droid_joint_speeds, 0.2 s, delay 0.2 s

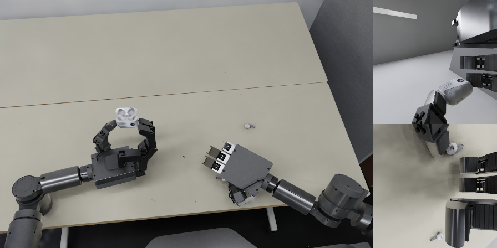R joints -102 73 -142 113 131 6 27, 360 -108 16, 22 4 -97, -90 -37 -22, 28, tips -60 -72 132, -64 -105 129, -41 -123 128, -6 -90 64. L joints -95 -76 -87 74 -102 -81 82, 452 149 190, 58 -7 81, -24 -97 9, 44, tips -57 84 127, -68 144 128, -37 150 126, -11 105 32. Camera 58 47 887, 48 -6 -88, -12 -99 0

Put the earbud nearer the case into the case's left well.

[-0.60, 0.61, 0.38, 0.10, -0.26, -0.06, -0.10, 0.76, 0.000, 0.000, 0.000, 0.000, 0.000, 0.000, 0.000, 0.000, 0.000, 0.000, 0.000, 0.000, 0.00, 0.00, 0.00, 0.00, 0.00, 0.00, 0.00, 0.67, 0.000, 0.000, 0.000, 0.000, 0.000, 0.000, 0.000, 0.000, 0.000, 0.000, 0.000, 0.000]
